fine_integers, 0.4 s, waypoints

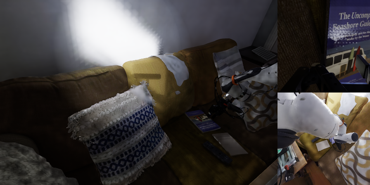R 570 -260 177, 11 44 -89, 20 87 45, 57. Camera 71 738 999, 69 -45 -56, -50 -86 8
57043,-26015,17714,3367,29731,7103,5674

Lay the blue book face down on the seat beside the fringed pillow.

57907,-25065,14899,3125,29463,7269,5682
